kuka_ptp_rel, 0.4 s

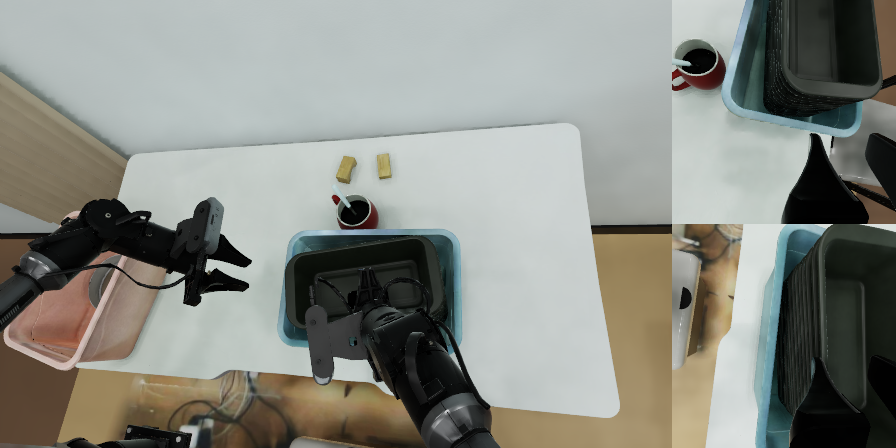R joints 35 80 -43 15 29 -79, 238 -88 265, 25 38 -89, 94 13 32, 38. L joints -10 99 -67 -40 66 86, 299 114 283, -10 -59 -80, -96 -15 23, 37. Camera 145 -218 880, 35 27 -90, 7 -96 -26

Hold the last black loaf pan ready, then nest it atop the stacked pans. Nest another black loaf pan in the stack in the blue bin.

R: PTP_REL {A1 -8.25, A2 -11.74, A3 6.38, A4 0.99, A5 5.72, A6 -2.88}
L: GRIP(37.5)
